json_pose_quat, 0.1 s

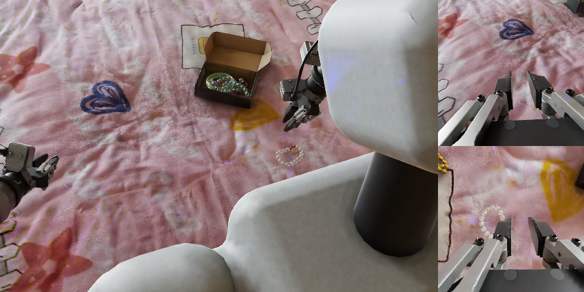R 448 -144 79, 9 34 -93, 98 -21 2, 24. L 498 387 134, 68 -39 -62, -51 -86 0, 19. Camera -133 220 1021, 51 -17 -84, -33 -94 -1
{"right": {"position": [0.448, -0.144, 0.079], "rotation": [0.107, -0.763, -0.621, -0.147], "gripper": 0.024}, "left": {"position": [0.498, 0.387, 0.134], "rotation": [0.112, 0.868, -0.237, 0.422], "gripper": 0.019}}

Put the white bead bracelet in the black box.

{"right": {"position": [0.417, -0.145, 0.076], "rotation": [0.117, -0.728, -0.662, -0.133], "gripper": 0.025}, "left": {"gripper": 0.021}}
